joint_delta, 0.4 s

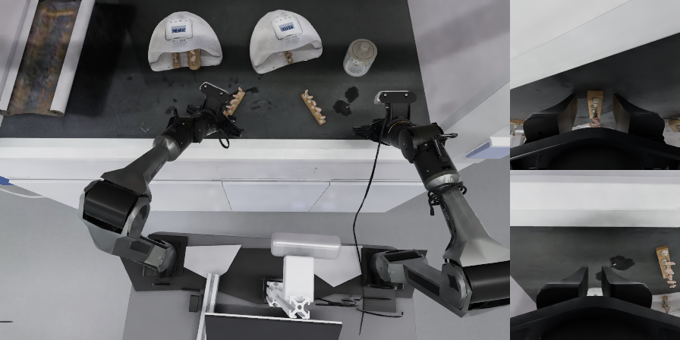R joints 11 77 -57 -4 44 10, 331 -249 97, 53 3 -85, -6 100 1, 14. L joints -18 95 -53 -18 16 22, 384 150 16, 56 -27 -79, 42 91 -1, 45. Camera -44 40 852, 31 2 -95, 5 -100 0

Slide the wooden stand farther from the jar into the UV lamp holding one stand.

R500500500500500500501 L497500501510496496473
